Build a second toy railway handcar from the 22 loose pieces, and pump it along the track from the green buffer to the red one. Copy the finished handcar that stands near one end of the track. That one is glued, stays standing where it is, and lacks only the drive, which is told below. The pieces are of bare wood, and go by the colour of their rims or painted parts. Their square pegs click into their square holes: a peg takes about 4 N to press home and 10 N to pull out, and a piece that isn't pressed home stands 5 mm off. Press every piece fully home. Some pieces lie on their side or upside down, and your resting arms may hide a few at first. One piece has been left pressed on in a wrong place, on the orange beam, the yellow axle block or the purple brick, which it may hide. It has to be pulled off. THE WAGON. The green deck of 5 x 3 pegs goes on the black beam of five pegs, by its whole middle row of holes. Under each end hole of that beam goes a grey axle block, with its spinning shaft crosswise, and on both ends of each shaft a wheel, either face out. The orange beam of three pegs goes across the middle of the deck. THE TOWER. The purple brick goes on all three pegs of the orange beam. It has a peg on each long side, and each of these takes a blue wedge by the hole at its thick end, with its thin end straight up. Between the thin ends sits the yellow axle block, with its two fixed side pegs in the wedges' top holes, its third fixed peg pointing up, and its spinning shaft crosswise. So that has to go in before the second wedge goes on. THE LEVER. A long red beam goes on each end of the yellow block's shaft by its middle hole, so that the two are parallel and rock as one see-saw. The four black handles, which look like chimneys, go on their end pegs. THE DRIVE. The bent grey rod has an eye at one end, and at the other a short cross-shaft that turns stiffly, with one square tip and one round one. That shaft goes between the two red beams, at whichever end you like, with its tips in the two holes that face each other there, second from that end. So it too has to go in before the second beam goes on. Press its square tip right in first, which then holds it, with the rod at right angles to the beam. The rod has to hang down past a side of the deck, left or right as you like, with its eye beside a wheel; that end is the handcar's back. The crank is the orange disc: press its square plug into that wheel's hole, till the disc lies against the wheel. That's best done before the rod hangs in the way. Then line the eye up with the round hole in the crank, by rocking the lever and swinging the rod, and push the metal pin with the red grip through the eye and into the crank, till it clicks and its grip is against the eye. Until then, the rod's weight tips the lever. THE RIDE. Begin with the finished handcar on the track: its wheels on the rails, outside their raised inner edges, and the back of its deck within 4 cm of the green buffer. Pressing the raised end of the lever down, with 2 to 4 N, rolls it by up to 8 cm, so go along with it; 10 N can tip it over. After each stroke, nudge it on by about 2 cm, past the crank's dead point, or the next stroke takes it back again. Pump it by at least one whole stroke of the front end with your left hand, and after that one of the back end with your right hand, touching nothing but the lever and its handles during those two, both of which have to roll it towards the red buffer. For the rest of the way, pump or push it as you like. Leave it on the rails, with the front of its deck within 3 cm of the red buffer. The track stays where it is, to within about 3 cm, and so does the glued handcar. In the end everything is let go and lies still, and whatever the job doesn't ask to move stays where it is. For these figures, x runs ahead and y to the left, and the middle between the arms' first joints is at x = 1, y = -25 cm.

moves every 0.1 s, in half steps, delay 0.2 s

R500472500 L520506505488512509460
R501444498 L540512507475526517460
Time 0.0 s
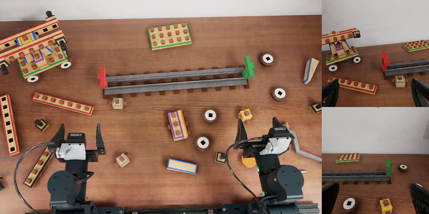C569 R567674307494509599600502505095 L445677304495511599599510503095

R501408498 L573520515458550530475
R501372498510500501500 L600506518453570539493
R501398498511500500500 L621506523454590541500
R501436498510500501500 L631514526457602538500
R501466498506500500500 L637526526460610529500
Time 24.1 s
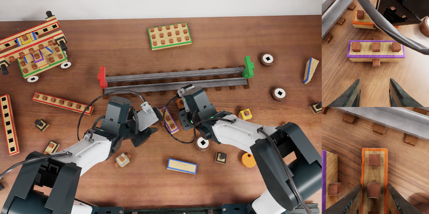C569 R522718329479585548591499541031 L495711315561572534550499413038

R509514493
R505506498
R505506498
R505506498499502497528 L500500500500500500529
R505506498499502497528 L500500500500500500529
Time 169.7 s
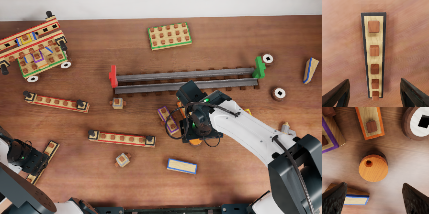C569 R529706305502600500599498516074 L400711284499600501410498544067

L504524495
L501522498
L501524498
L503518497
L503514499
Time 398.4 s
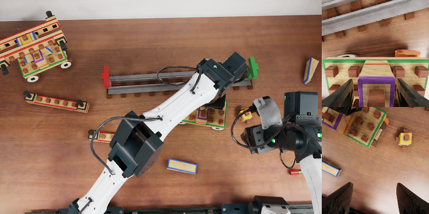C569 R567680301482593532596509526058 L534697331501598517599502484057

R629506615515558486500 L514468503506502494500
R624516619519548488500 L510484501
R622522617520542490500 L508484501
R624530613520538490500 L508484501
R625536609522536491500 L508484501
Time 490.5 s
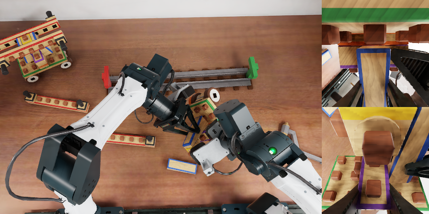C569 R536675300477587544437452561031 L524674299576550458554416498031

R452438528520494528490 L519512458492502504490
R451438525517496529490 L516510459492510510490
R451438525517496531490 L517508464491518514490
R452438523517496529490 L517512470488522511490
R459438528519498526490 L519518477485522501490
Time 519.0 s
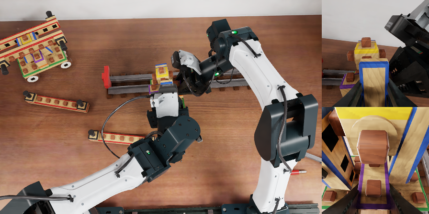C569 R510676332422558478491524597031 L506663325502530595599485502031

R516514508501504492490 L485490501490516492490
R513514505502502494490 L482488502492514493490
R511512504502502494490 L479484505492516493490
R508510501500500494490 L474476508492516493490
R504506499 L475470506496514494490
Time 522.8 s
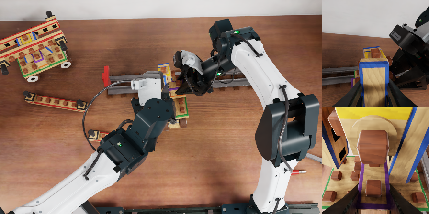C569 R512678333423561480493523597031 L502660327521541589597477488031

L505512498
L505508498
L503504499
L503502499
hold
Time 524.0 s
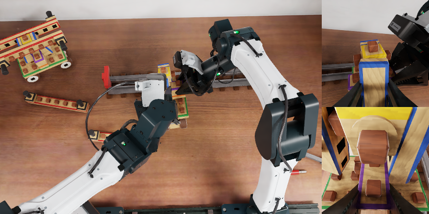C569 R512678333423561480493524597031 L503663326521544587597478488031

L508508501
L511510500
L513512498
L511512498
L510512497
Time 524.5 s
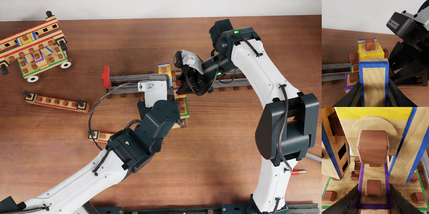C569 R513678333423561480494524597031 L505664327520543588597477489031

R497498497 L510510497
R497498497 L510510497
R497498497 L510510497
R499498497 L510510497
R497498497 L508510496
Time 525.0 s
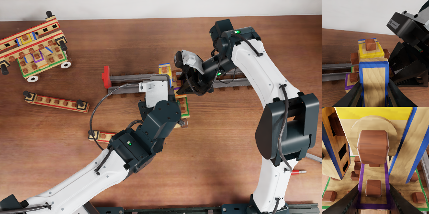C569 R513679333423561480494524597031 L505664327519543588597477490031

R497498497 L506510496
R497498497 L506510496
R497498497 L506510496
R497498497 L506510496
R497498497 L504510495
R497498497 L504508495
R493496495 L503506499505496504490
R490494492 L501504504511488506490
R490494492 L500504506514482507490
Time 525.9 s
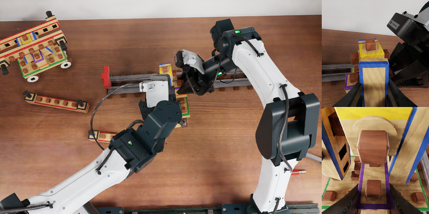C569 R513679333423561480494524597031 L505664327519541589597477490031

R491494490 L496504505514482507490
R489494488 L497504503514482507490
R489494488501496503490 L497504503514484507490
R489492488 L495502502514484509490
R489492488501496504490 L494502504511486510490
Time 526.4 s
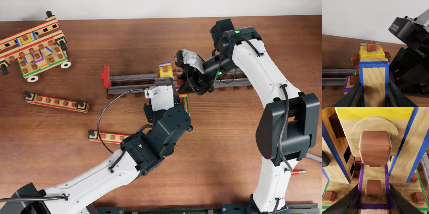C569 R513679334423561481495525597031 L506665329507531595598480499031

R488492485499496504490 L495502502507488509490
R489490483499496504490 L494500504506488508490
R487490483496496505490 L494500504504488508490
R487490483496496505490 L494498506503486510490
R479480469494492511490 L489498513501484509490
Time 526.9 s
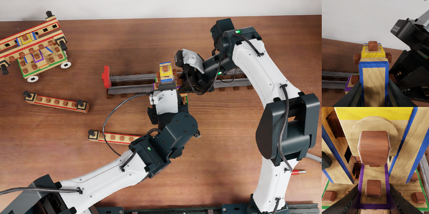C569 R513679334424562482495523597031 L506666328498526597598483506031

R475472464490492516490 L485498520500484506490
R474470465492492516490 L485496520499486504490
R473466467493492519490 L485496520499490502490
R471464462492490518490 L484498522499494502490
R468460459491490520490 L481500523
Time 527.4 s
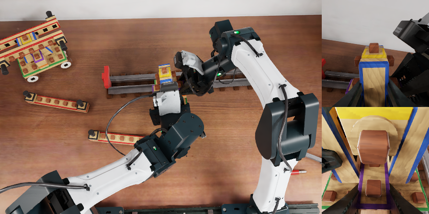C569 R513679333423561480494525597031 L505666329492525597598487512031

R466458457490490522490 L479502524
R468458457490490522490 L481502523499492502490
R468460457491490520490 L483502524497488501490
R468460459491490520490 L481502523500492500490
R468462459491490520490 L479502522500496500490
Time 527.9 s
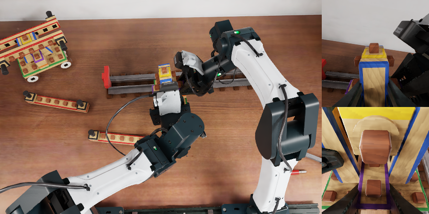C569 R513678332423560479493525597031 L505665329491524597598487512031

R468462459489492519490 L478502522502498501490
R468462459489492519490 L473504522501500498490
R468462459487492519490 L476504521498496499490
R468462457487492519490 L479504522496494501490
R468462459487492519490 L479502522498492499490
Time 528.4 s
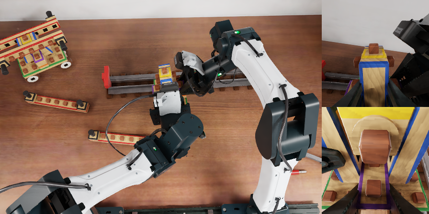C569 R513678332423560479492523597031 L505665329493523597599487511031

R468462459487492519490 L479502522498492499490
R468462459487492519490 L479502522498492499490
R468462459487492519490 L478502522498492499490
R468460459487492519490 L478502522498492499490
R468462459487492519490 L479502522498492499490
R468462459487492519490 L479502522498492499490
R468462459487492519490 L479502522498492499490
R468462459487492519490 L478502522497492501490
R468462459487492519490 L478502522497492501490
R473470469491496514490 L485502520498496499490
R478476478492498510490 L490500518496498499490
R483482483494498506490 L493500514
R486484487496498505490 L495500513496500499490
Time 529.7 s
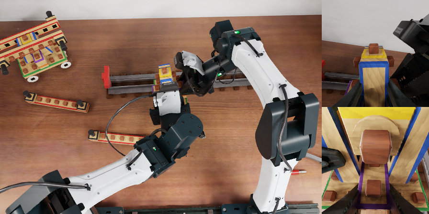C569 R513678332423560479492524597031 L505666329492523597599487511031

R488486492498500506490 L500498513497502497490
R491490497499500504490 L502498511
R494492500499502502490 L503498510497504497490
R494496504502502501490 L506498506496506499490
R497498508503504499490 L509496505496506499490
R500498506 L509496505497506497490
R501498504 L506496508497506497490
R501498504 L506496506499506497490
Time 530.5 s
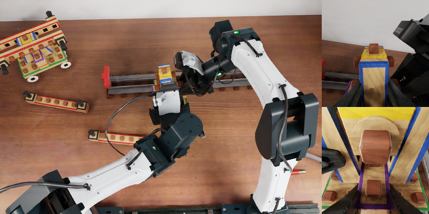C569 R512679332423561479493524597031 L505666329492524597598487511031

R501498504 L506496506499506497490
R501498504 L506496506
R501498504 L506496506
R501498504 L506496506
R501498504 L506496506
R501498504 L506496506
R501498504 L506496506498506499528
R501496504 L506496506498506499528
R501498504 L504496506498504499522
R508500507501504496490 L491490507
R510500508501504496490 L492490506
R508500507 L494490506
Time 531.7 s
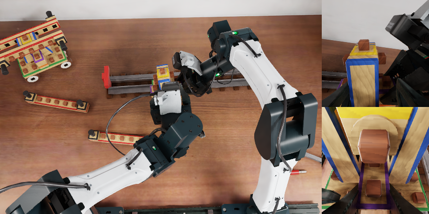C569 R511678332423560479492524597031 L507667329497526597599485507057

R508500507 L497484478
R509500505 L498478451
R507500505 L500460415499500502500
R507498505 L500440392499500502500
R508498503 L502432429488510517500
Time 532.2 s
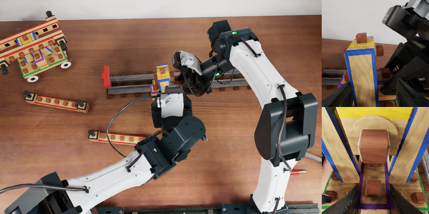C569 R511679332423560479493524597031 L508669323498531595600495504057

R508498503 L496430482479516529500
R506498502 L493446521467530539500
L491464531456544548500
L488476528451560551500
L492484523448572547500
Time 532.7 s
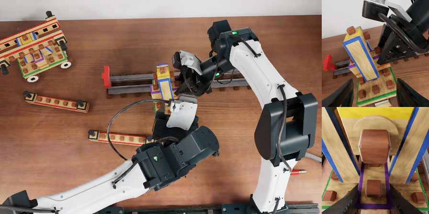C569 R511679333423560479493525597031 L509662315503554584596520483057

L488486511446586540500
L488480504445594530500
R507498509516496497490 L485460495452604511500
R511500518529494495490 L486442491457610496500
R513504500537486502490 L484428503470608477500
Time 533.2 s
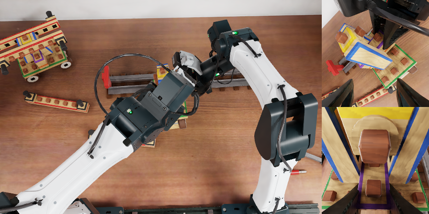C569 R512679333424561480493523597031 L501658317517586547570523432057

R511510474535478508490 L486420523482604460500
R510514459528474512490 L508464537495580460500
R504512463523476512490 L532506543505558468500
R499508478517482512490 L543532523507536481500
R497502490509490510490 L537538511503520491500
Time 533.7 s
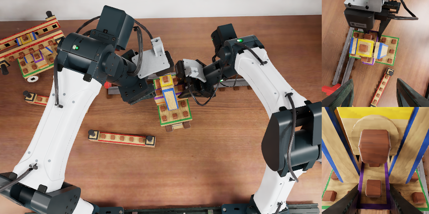C569 R514680329424563484482502598031 L496649323549586514529499404057

R496498499506494508490 L518530496501508498500
R498498499502498507490 L507524492
R498498499500498506490 L498516493
L496512494
L496510494
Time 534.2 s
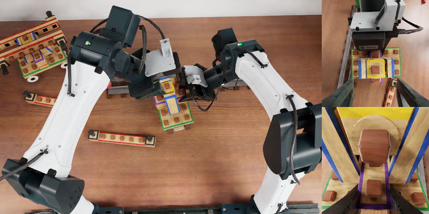C569 R514680328423561484478497597031 L501653325555583512521500402057

L495510496
L495504496
R500504500 L494500498
R500506500 L496498499
R500506500 L496496499
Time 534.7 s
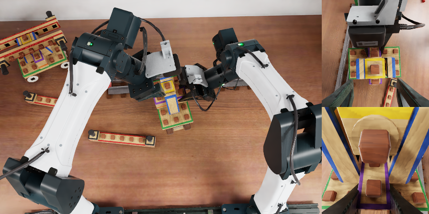C569 R513679328421559484477496597031 L501655325554583511521499402057

R500506500 L496494499
R500506500 L496494499
R500506500 L498496499
R500506500
R500506500
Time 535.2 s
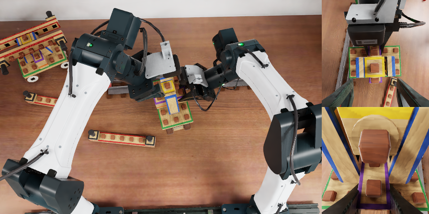C569 R513679328421559484477496597031 L501654324554584512521501402057

R500506500
R500504500
R500504500
R500504500
R500504500
R500504500
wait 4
L500502500498500499532
L500502500498500499532
L500500500498500499515
hold
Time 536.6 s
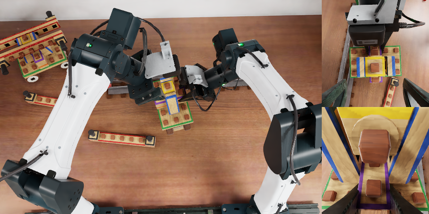C569 R514679328421559484477497597031 L501654324553584512521501402088

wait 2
L506512500499498497500
L513522500499496496500
L516528501
L517520495
L517510495
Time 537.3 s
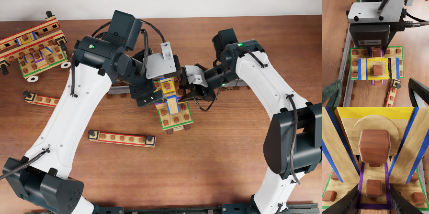C569 R514680328421559483477497597031 L502659326554583512522500402088

L510504495
L510502495
L510504497
L510506497
L508506496
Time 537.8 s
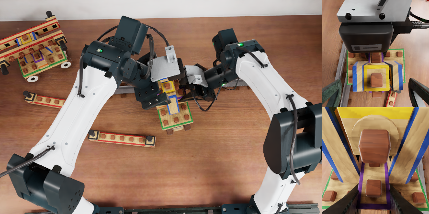C569 R514680328421559483477497597031 L504661326554583512522500402088

L509504499
L505502498
L503498497
hold
hold
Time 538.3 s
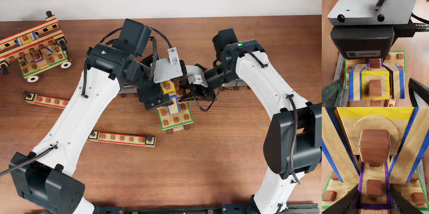C569 R514680328421559483477497597031 L505663326555583512522499402088

L501496498
L501496498
hold
L500496500
L498496499
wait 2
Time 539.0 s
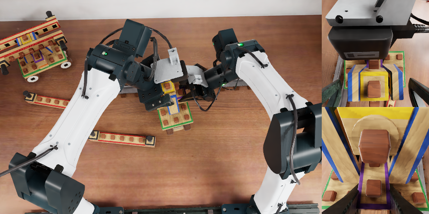C569 R514680328421559483477497597031 L506663325555583512523500403088

hold
hold
hold
L500500500500500500460
L500500500500500500460
L500500500500500500460
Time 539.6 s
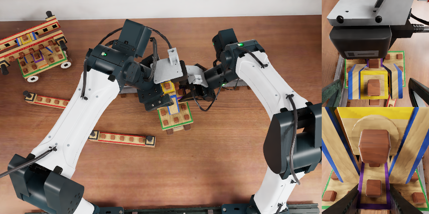C569 R514680328421559483477497597031 L506662325555583513523500403068

L500500500500500500460
L500500500500500500460
L500500500500500500460
hold
hold
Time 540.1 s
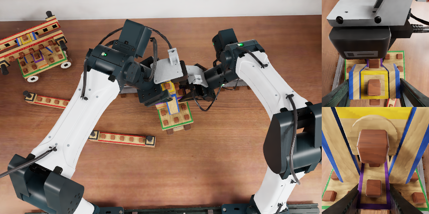C569 R514680328421560484477497597031 L506662325555583513523500403063

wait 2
R500500500500500500537
R500500500500500500537
R500500500501500498529
R506508502503500492500 L506488502
R508510503503500492500 L508486501502502494490
R508510503503500492500 L508486501502502494490
R506510502503500492500 L508486501502502494490
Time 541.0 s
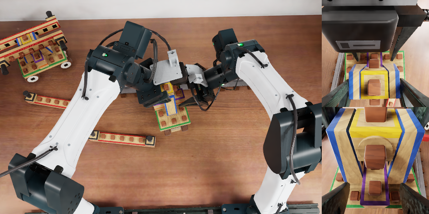C569 R513678327419556483477497597066 L504664325552584513524500403063

R506508502503502492500 L508486501502502494490
R504504501 L508488501502502494490
L506488502
L503490503
L502490505
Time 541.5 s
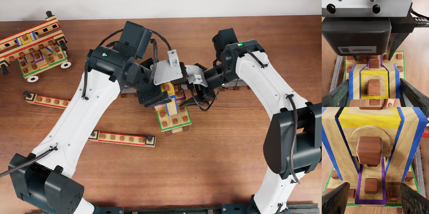C569 R514680328421560484477496597066 L505664325554583512523499403063

L502492505
L501492504
R499496497 L499496502
R499496497 L474486502502486501490
R500494500 L448476503502472501490
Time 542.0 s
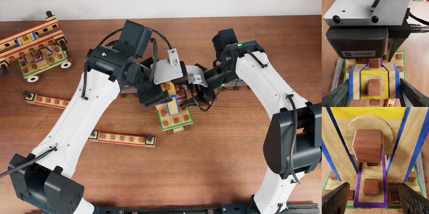C569 R514680328422560484478497598066 L506663325555583512523500403063

R500494500 L422458492500454500490
L397446481499440502490
L384446468495430502490
R502508501 L383454459491426501490
R506518502500498494500 L380458460496424499490
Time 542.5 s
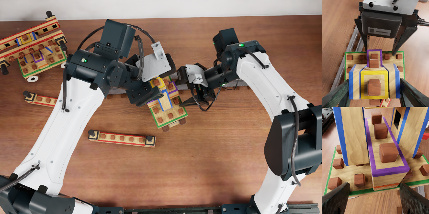C569 R513677328419557485479496598067 L495654323551582525545500411063

R502512501 L381476459494422498490
R497508501 L377502459494422498490
R497506501 L373518464494420498490
R497506501 L370528467500422500490
R497504501 L368530473506422500490
